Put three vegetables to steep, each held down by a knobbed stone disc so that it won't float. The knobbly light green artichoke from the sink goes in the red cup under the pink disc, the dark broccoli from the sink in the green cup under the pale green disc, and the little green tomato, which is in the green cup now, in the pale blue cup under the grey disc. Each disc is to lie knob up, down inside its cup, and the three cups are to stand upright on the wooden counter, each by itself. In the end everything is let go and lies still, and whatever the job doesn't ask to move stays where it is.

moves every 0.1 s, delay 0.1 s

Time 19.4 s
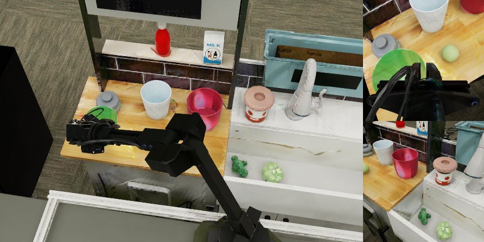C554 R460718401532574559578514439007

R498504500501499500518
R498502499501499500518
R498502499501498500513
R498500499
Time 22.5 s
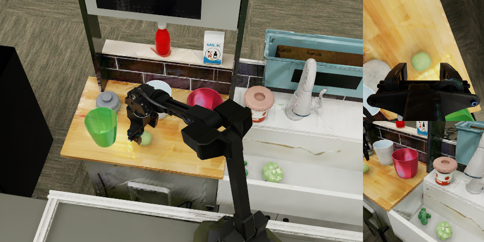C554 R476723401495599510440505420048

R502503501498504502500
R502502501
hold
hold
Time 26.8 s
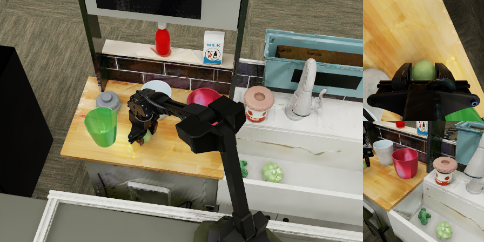C554 R476724402493599509436502424033

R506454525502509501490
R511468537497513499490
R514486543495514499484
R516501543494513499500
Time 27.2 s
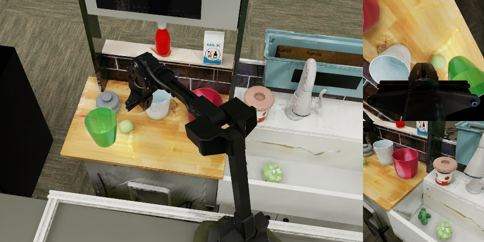C554 R477709413493599511427502431000

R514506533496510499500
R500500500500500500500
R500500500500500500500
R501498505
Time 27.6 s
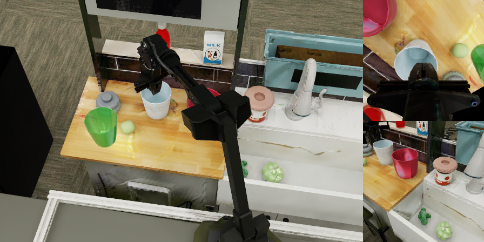C554 R481709422495600508421501438000

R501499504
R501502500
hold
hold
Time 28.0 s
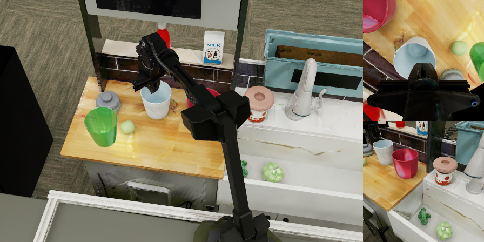C554 R481709423494599509421501438000

R495501492499509501540
R490499484498518502540
R489499481496528503537
R486498481496534503517
R488499484497535503505
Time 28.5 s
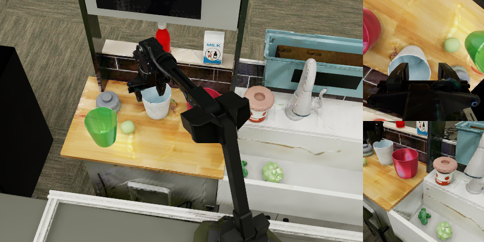C554 R478710417494600505403496477048

R489502487497536503500
R490506489496537503500
R490509491496536504500
R489513492496536503500
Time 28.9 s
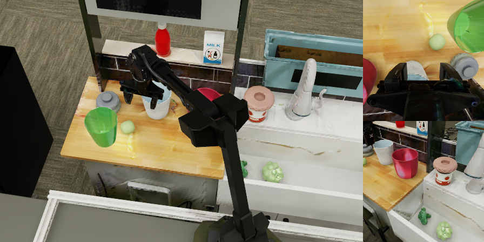C554 R474712414491600504406490534048

R487517493495535503500
R485519495496529503500
R487522496495524501500
R490520497495517500500
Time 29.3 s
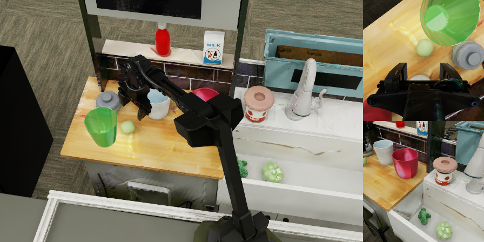C554 R470717412488599504430489570048

R491517497497511500500
R494513498498507500500
R496508499498504500500
R497504499
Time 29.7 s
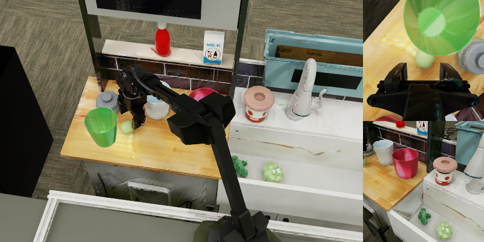C554 R467724411489599500442494581048

R498500499
R498499500
R498499500
R498499500
R498500499
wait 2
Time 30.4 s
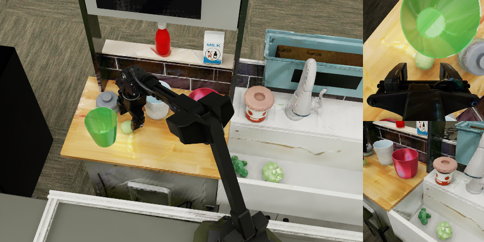C554 R467725411489599500443494582048

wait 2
R495508498501499499500
R491517496502498499500
R494521496
R498520497
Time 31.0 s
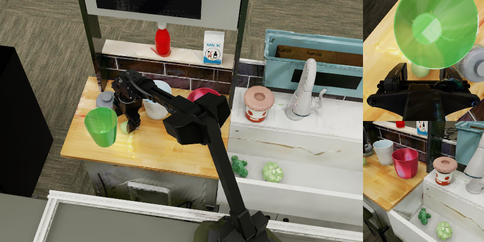C554 R463729411488599502442491581048

R501515499
R503511499
R502506499
R502504499
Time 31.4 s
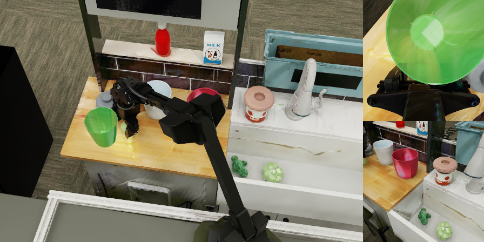C554 R463732411488599502442491581048

R502503499
R502502499
R502502499
R502502499
R502502500
hold
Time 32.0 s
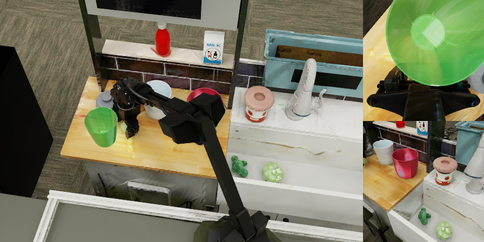C554 R463733411488599501442492581048

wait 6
R500500499500500499460
R500500500501500499460
R500499500500500500467
R499500499500501500470
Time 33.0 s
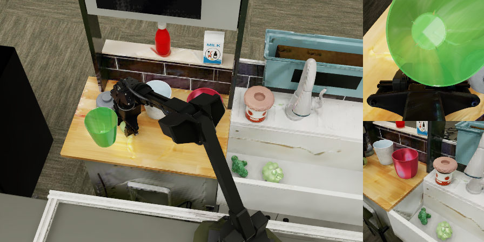C554 R463733411489599502442492581032

R500500499500501500470
R500500500500500500470
hold
hold
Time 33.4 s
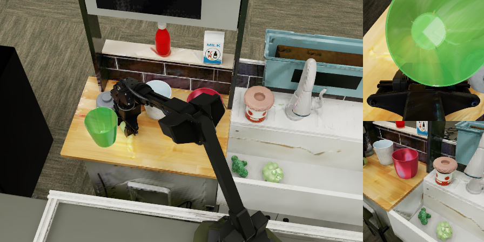C554 R463733411489599502442492581032

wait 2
R502483503502500501490
R504467506504499501490
R512452511504499501490
R519443516504500502490
R524450522505499500490
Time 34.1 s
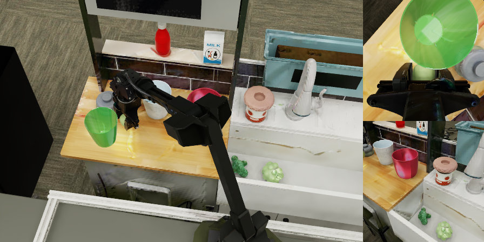C554 R465719411488599504440489579032

R530461527505499497490
R531481528502501496490
R530495528500502496490
R525500523500503497490
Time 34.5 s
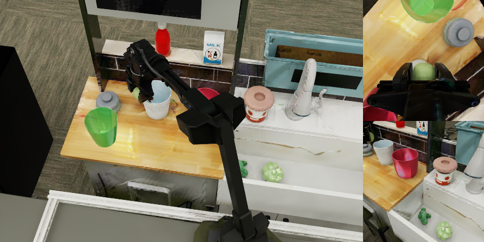C554 R476709422492599509439488578032

R521505517499504497490
R514502511499502498490
R510500508
R506499505
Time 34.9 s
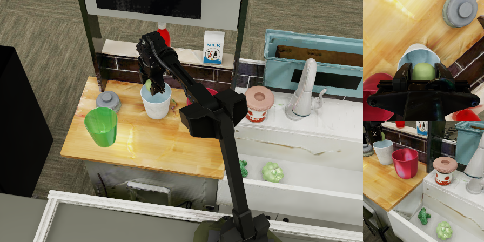C554 R481710426494599509441489580032

R505499502
R505499502
R504499502
R504498502
R505498502
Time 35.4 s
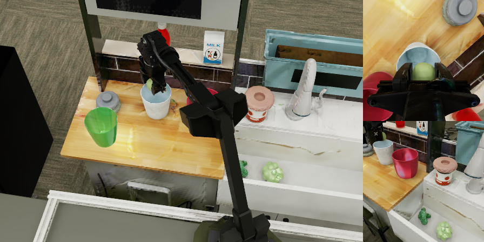C554 R481711426494599509441490580032

R503499502
hold
hold
hold
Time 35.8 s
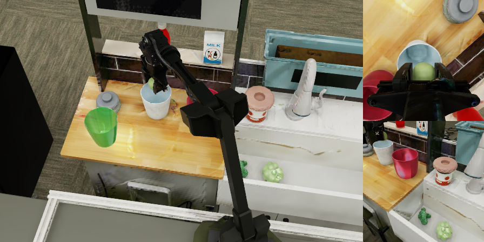C554 R482710427495600508442490581032

hold
R499509498499501501490
R498519498
R499525498
R500526498
R499520499
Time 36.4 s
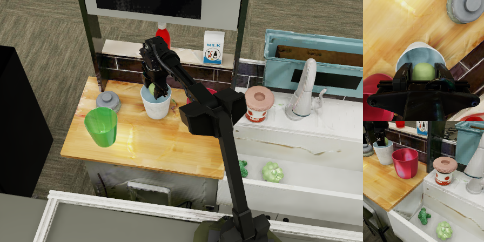C554 R482718427495600508442491581032

R498515499
R499510499
R499507499
R498504500500501501514
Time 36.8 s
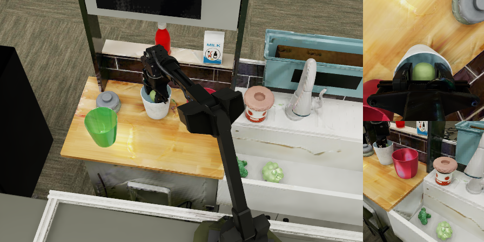C554 R482722426496600507442492581032

R499503500
R499502500
R498501500500500501496
R498501500
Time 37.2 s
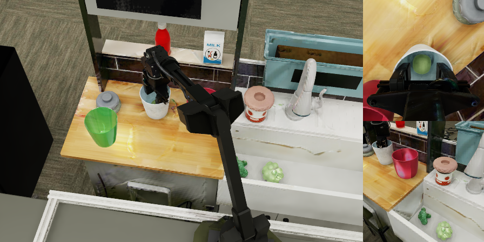C554 R482722426496600507442492581037

R499502499
R499501500
hold
hold
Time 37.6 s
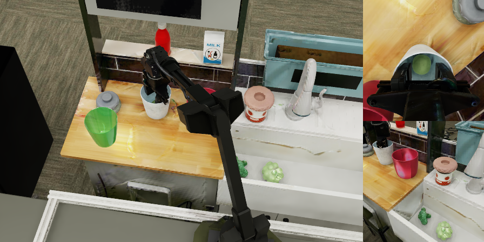C554 R482723427495600507442491581035

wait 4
R500486501
R499471501
R499467500501500500494
R499463501503499501494
R489476501503488499508
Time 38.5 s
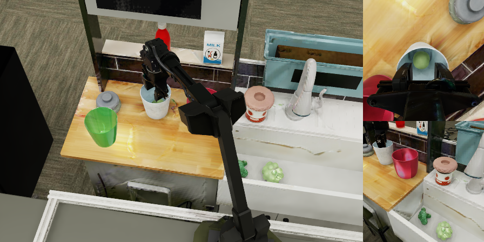C554 R482714426495600507442492581030

R477488501503477496511
R469494501503470495506
R461500499503464494500
R461504499503463494500
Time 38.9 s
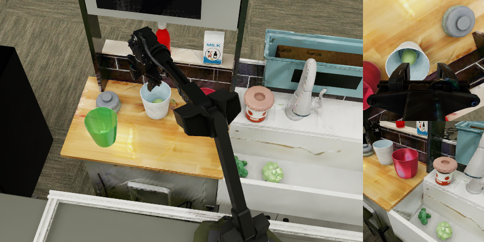C554 R472710428496599511415491551040

R464505500503464494500
R467508500502466495500
R468511501502469496500
R472514500502474496500
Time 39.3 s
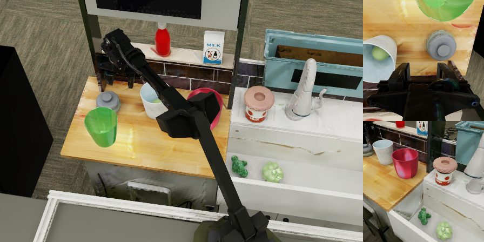C554 R459712430496599513400495504040

R476514500502479497500
R483512498501485497500
R488509499501490497500
R493505499500493498500
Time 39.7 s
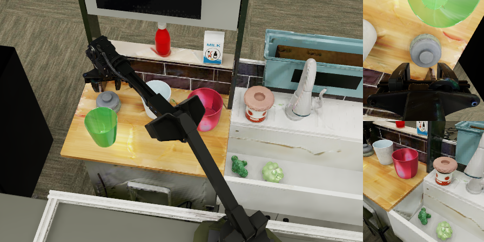C554 R452717431495599514402498481040

R496505499500495498500
R498502498500497498500
R498499498
R499498498
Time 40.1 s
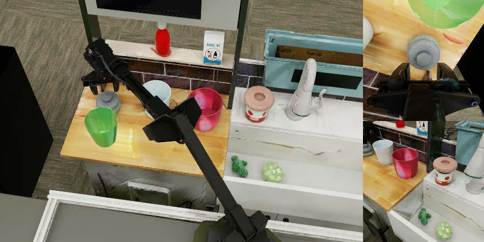C554 R451719431496599514403499478040

R499498498
R499498498
R499498498
R499498499
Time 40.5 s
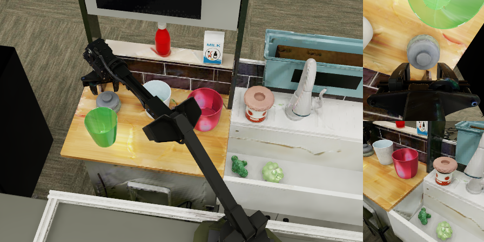C554 R451719431496599513403499477040

R499498499
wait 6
R500503500
R500506500500501500500
R500507501
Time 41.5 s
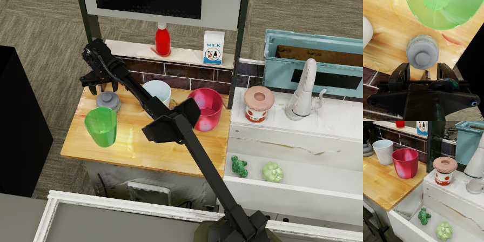C554 R451718430497599514403500477040

R500509500
R500508502501501501500
R502507504
R504506504500502500500
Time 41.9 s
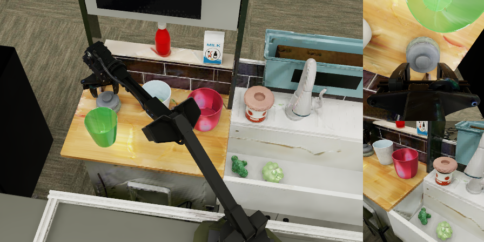C554 R451721430497599513403500476040

R504505504
R503507503
R502508502
R501507503
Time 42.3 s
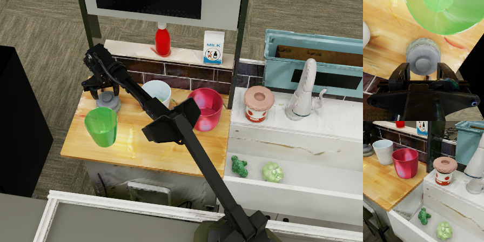C554 R451723430497599513403500476040

R501507502
R501509502
R501506502
R501506501
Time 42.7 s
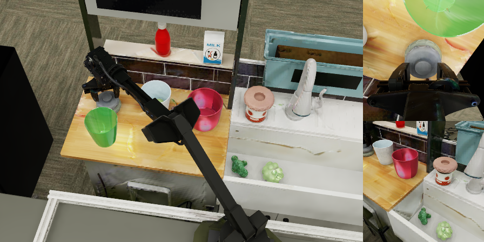C554 R451725430497599513403500476040

R501506501
R501505502
R501503502
R501503502
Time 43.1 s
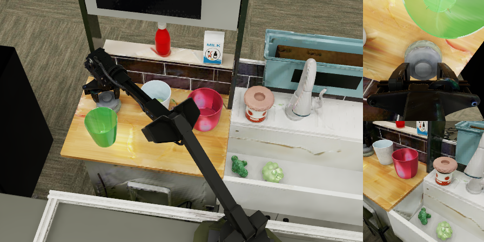C554 R451726430497599514403500476040

R501504502
R501504502
R501503502
R501503501
R500503501
R500500500
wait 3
R500500500500500500461
R499500499500499500461
R500501499499500500476
R500501498499500500477
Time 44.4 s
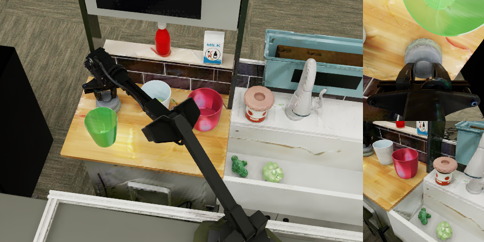C554 R451725431496599515403500476025

R500501498499500500477
R499500499499499500477
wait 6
R500485500
R500471501500499501490
R508462500503501502490
R516453500505505504490
R528446498506508504490
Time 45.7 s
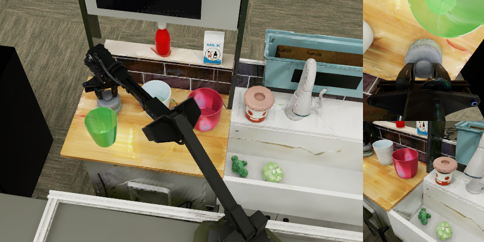C554 R454719429499599512403502477025

R537448499506510504490
R544463499504511503490
R546478499503511502490
R542489500501510501490
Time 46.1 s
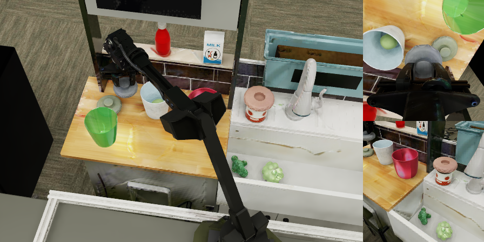C554 R469708427498599515401499490025

R537494500500509500490
R527493502501507501490
R519492502501505501490
R513491503502504501490
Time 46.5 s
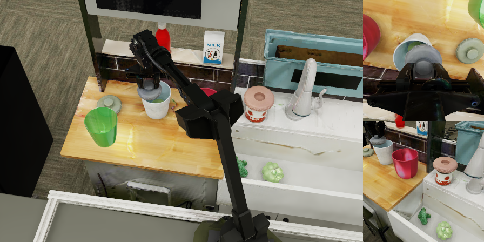C554 R480709427501599512400501498025

R508491502502503501490
R504491502503502501490
R501490502503501502490
R501490502503501502490
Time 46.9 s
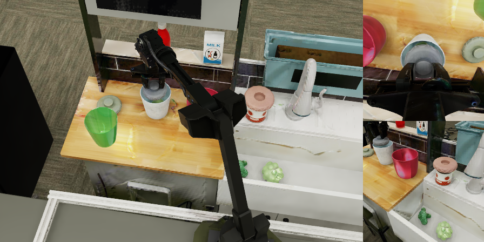C554 R482709427501599512400501501025

R501490502503501501490
R501490502503500501490
R501490502503501502490
R500493502
R500497501
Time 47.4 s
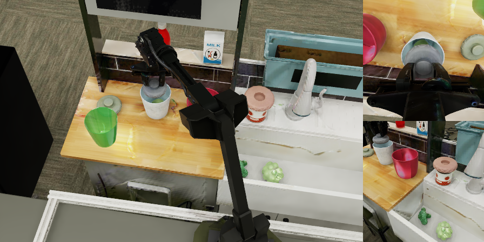C554 R482707427500599514400500501025

hold
hold
R501511500499500499490
R501523501
R501530499
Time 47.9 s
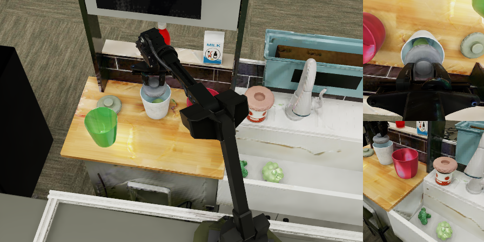C554 R482709428499599516400499502025

R502532498
R502527498
R502522499
R501515499
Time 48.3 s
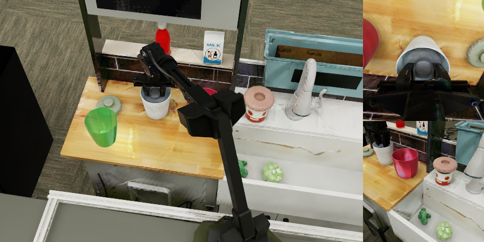C554 R482719427499599515400499502025

R502512499
R501507499499499499514
R501505499499499499507
R500503500
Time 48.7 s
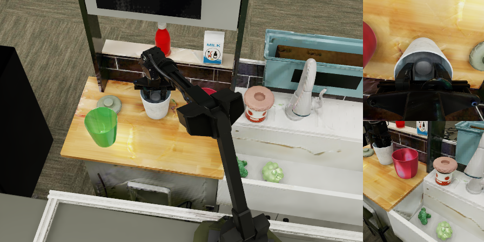C554 R482721427499599515400499502033

R500504499
R501504499
R501504500
R501503500
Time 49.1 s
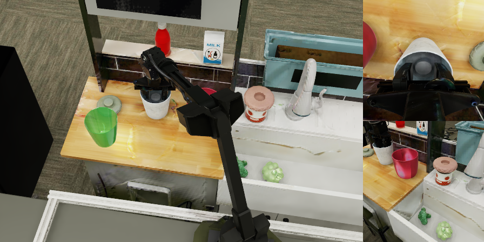C554 R482721427499599514400499502032

R501502500
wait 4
R498485499
R497469500500499502500
R500464499
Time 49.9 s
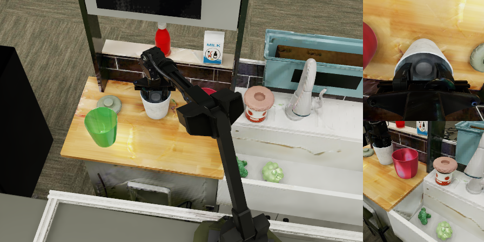C554 R483719427501599512400500502032

R503465498
R517472486502497502513
R531477474501494503513
R544484464501491503507
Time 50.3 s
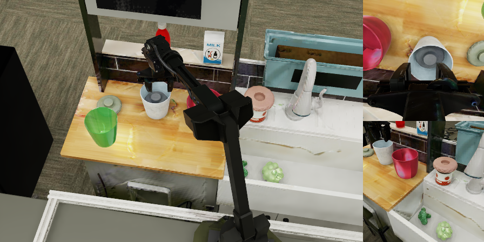C554 R489709421500599513400500495043

R551490462502490504500
R554500461502490504500
R555507464503490504500
R557517472504491503500
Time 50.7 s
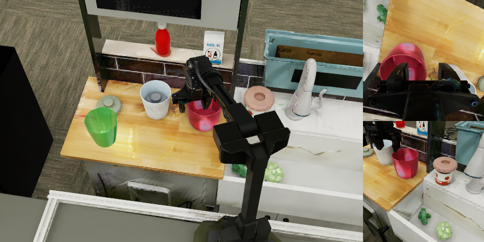C554 R510711406494599513403497474044

R557524478504492502500
R554537485501491502500
R550546491500491502500
R539552498498489501500
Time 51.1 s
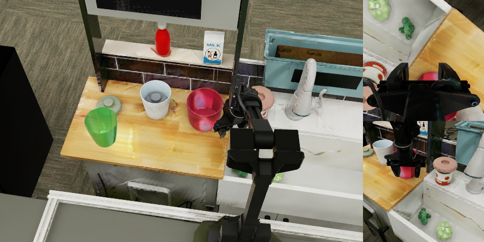C554 R532724400489598517411498454044

R529556501496487501500
R514550504496488502500
R506543504496490502500
R498530504497492501500
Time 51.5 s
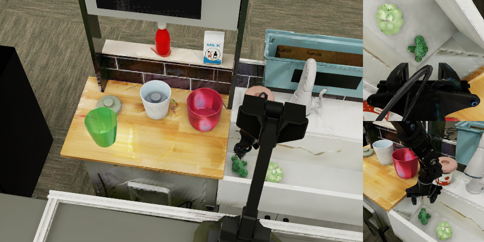C554 R539745400486599508423494437044

R494522503497494501500
R494513503499496501500
R496507504500498501500
R497502504
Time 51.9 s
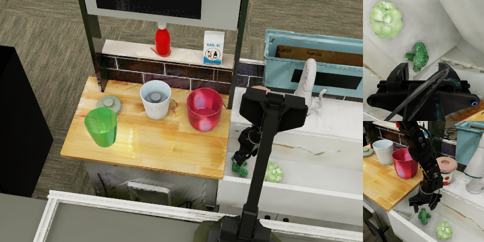C554 R539752400485599504426491434044

R497500503
R497499503
R497499503
R498499504
R497498504
